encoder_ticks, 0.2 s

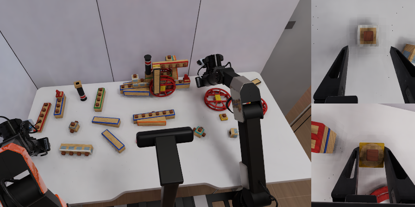R joints 5 133 -110 25 4 -5, 563 -268 43, 63 13 -77, 20 -98 -1, 31. L joints 30 86 -45 17 -11 16, 268 452 56, 49 10 -87, 20 -98 0, 55. Camera -175 45 830, 62 -7 -78, -11 -99 0
2104,3565,796,2329,2098,1995,31,2394,3025,1535,2247,1924,2233,55

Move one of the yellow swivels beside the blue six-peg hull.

2106,3558,805,2321,2096,1997,0,2394,3025,1535,2247,1924,2233,54
